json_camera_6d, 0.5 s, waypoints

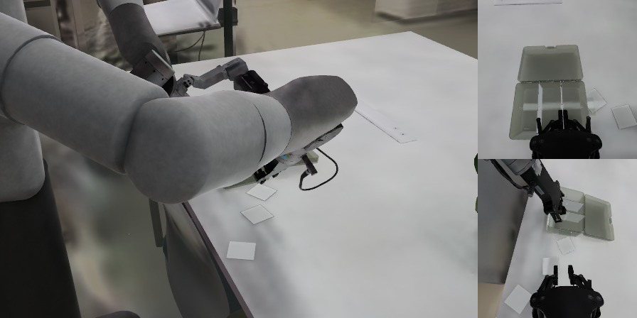R 54 28 957, -18 34 92, 85 -41 32, 20. L -17 -15 1110, 59 54 60, 38 47 -80, 1. Camera 613, 0 -86 -51
{"right": {"position": [0.054, 0.028, 0.957], "rotation": [-0.489, -0.846, 0.213, 0.853, -0.413, 0.318], "gripper": 0.020}, "left": {"position": [-0.017, -0.015, 1.110], "rotation": [0.710, -0.701, -0.070, 0.383, 0.467, -0.797], "gripper": 0.001}}

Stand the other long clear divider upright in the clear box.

{"right": {"position": [0.055, 0.028, 0.957], "rotation": [-0.490, -0.846, 0.209, 0.852, -0.414, 0.320], "gripper": 0.021}, "left": {"position": [-0.018, -0.007, 1.114], "rotation": [0.712, -0.697, -0.081, 0.376, 0.476, -0.795], "gripper": 0.000}}
